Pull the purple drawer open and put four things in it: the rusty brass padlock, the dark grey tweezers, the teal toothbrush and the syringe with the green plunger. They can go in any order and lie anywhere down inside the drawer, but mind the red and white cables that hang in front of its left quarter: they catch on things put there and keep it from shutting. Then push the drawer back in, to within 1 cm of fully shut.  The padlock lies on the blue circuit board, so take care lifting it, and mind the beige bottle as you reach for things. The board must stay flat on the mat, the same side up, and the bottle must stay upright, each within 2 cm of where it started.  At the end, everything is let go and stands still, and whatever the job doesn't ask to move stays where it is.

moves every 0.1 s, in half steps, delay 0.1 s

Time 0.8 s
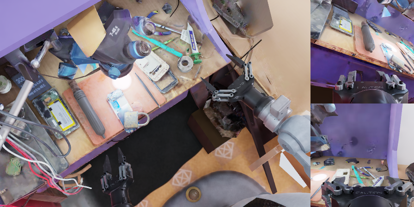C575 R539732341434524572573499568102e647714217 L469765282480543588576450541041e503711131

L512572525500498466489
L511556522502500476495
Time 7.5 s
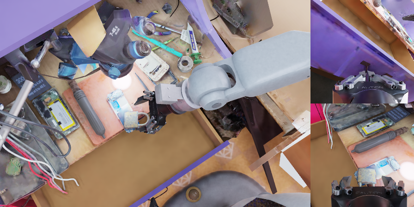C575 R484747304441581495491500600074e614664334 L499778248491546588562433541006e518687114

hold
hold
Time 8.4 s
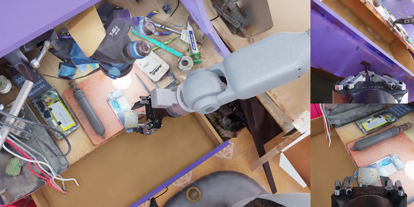C575 R482754304441581495491500600065e607662335 L499778248491546588562433541006e518687114

R497506501500500500460
R498502499500500500460e484474505
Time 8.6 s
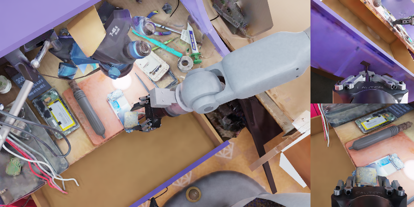C575 R481755304441581495491500600053e606661335 L499778248491546588562433541006e518687114

R498502499500500500460e484474505
R502502501501500498460
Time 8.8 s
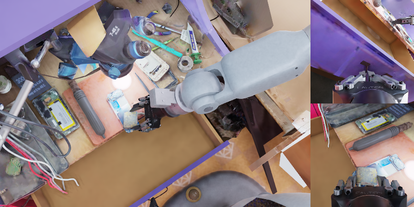C575 R481755304441581495492500600052e605660336 L499778248491546588562433541006e518687114

R502502501500500500460
hold
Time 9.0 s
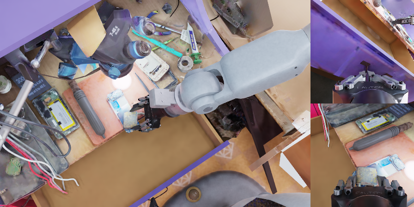C575 R481755304441581495491499600052e605659336 L499778248491546588562433541006e518687114

hold
hold
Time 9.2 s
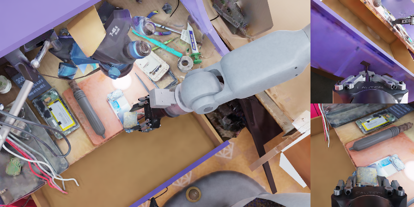C575 R481755304441581495491499600052e605659336 L499778248491546588562433541006e518687114

hold
hold
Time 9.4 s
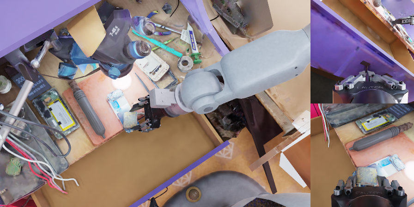C575 R481755304441581495491500600052e605659336 L499778248491546588562433541006e518687114

hold
hold
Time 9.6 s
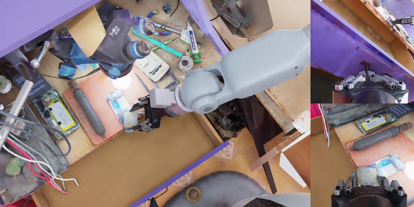C575 R481755304441581495491500600052e605658336 L499778248491546588562433541006e518687114

hold
R506482494
R513462489
R541452470501496498490
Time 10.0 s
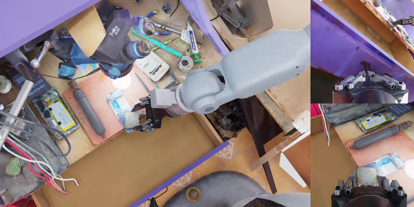C575 R482755304442581495492500600052e605658336 L499778248491546588562433541006e518687114

R566452458504494497490e544444499
R582502458504490493490e530452498
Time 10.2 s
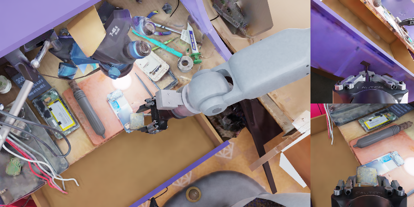C575 R486751302443582496491499600052e608656336 L499778248491546588562433541006e518687114

R581546471507486488490
R570582483505486482490
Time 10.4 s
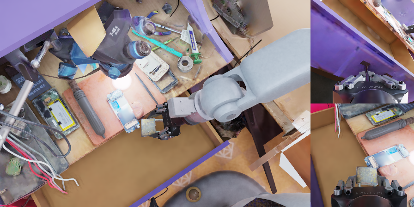C575 R497753297447585495487497599052e612650336 L499778248491546588562433541006e518687114

R551592489504486484490
R539592496504488488490
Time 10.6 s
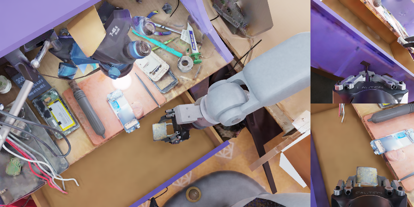C575 R504762296453588494481497598052e612651336 L499778248491546588562433541006e518687114

R530586498503492490490e457510504
R519568499501496494490e460504503
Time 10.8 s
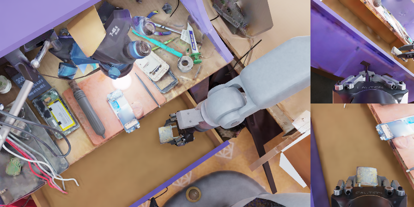C575 R509772295457590493477496597052e609653336 L499778248491546588562433541006e518687114

R514554503502496496490
R507536504
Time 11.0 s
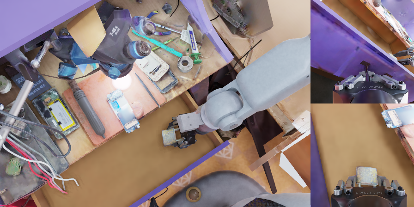C575 R511778295460591493476496597052e605654336 L499778248491546588562433541006e518687114

R504524497
R495508497500500504515
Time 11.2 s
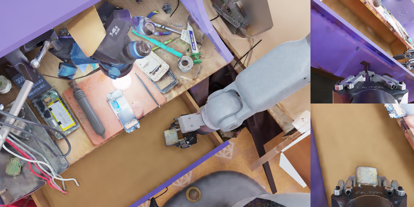C575 R513782295460592493475496597052e604656336 L499778248491546588562433541006e518687114

R494502499499500502515e483488502
R496500500500500500513e481484501
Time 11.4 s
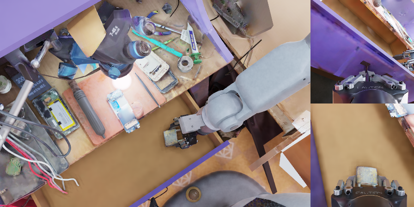C575 R513783295460591493475496597052e604656336 L499778248491546588562433541006e518687114

R491494504501498503505
R495496502
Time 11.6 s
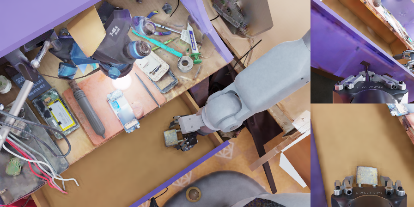C575 R513783295460591493475497597065e602655336 L499778248491546588562433541006e518687114

R495496502
R496496500
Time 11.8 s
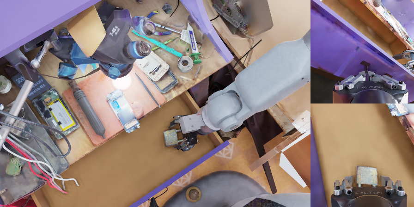C575 R513783295460591493475496597066e602655336 L499778248491546588562433541006e518687114

R496498500
hold
hold
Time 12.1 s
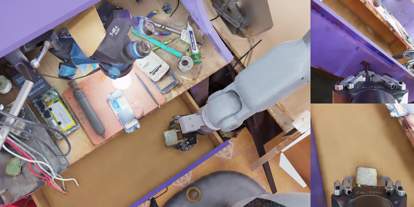C575 R512783295459591493475496597066e602654336 L499778248491546588562433541006e518687114

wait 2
R498470508502510501500
R498442517502520501500
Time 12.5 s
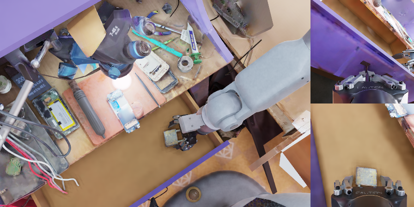C575 R512782296459591494476496597066e603654336 L499778248491546588562433541006e518687114

R504420527500532504500
R511416538502540505500
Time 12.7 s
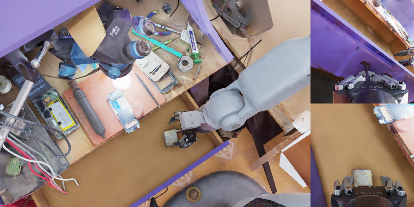C575 R512776299458591498486496599066e607652336 L499778248491546588562433541006e518687114

R517422545502544505500
R515426544501542507500
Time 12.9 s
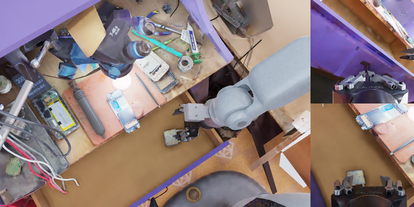C575 R514767304457590506502495600066e614650335 L499778248491546588562433541006e518687114

R515432551502542505494e546476491
R516436554502544505494e537478490
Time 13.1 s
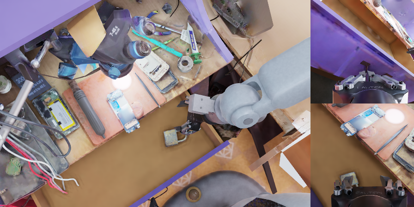C575 R516761309457589513519495598065e620648334 L499778248491546588562433541006e518687114

R515440560503544506490
R516446563502544505493
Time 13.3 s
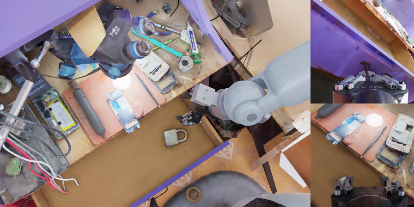C575 R518754316458588521535494594061e623646333 L499778248491546588562433541006e518687114

R516452568502544505490
R517458573502542505493
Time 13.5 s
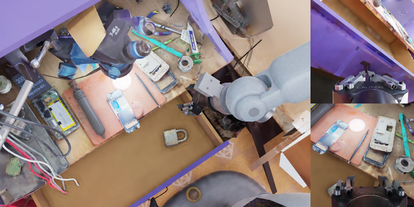C575 R519749323461588528550495586055e626645332 L499778248491546588562433541006e518687114

R518468576502542505490
R516472584504546505493e511514497
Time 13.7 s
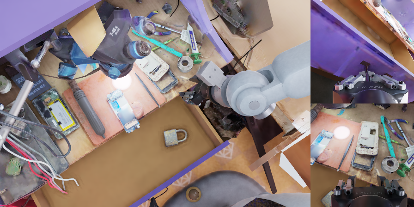C575 R521746328463587532560495580051e628644332 L499778248491546588562433541006e518687114

R517484586504546505490e505522498
R518494585502544505493
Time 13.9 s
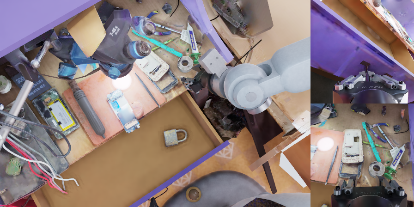C575 R523742339469585541575496566044e629645331 L499778248491546588562433541006e518687114

R522508587502546505495
R521514588502546505500
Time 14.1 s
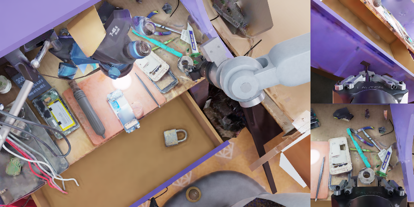C575 R525742348474585547585497552039e628647332 L499778248491546588562433541006e518687114

R520524577501540503500
R517526570504536502500
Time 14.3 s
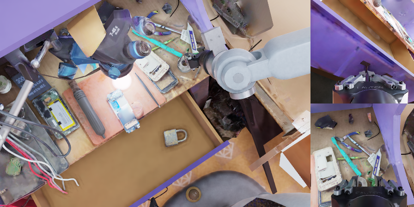C575 R527744356480584551592499538038e626649332 L499778248491546588562433541006e518687114

R514526551502528501500
R512522536502522501500
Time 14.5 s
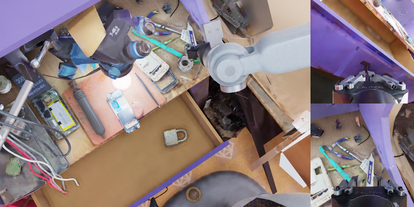C575 R528745362485583553596499529038e624650333 L499778248491546588562433541006e518687114

R507512520500512500500
R503506504
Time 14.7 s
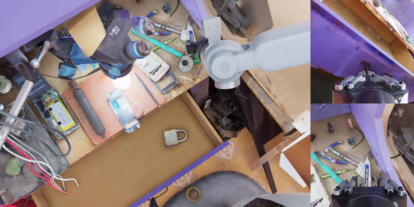C575 R530748366489583555598500520038e622651333 L499778248491546588562433541006e518687114

hold
hold
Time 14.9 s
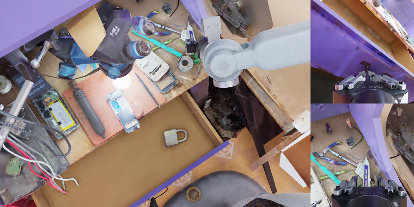C575 R530748367490583555598500519038e622652333 L499778248491546588562433541006e518687114

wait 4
R501514498
R500526500
R499534506502500501492
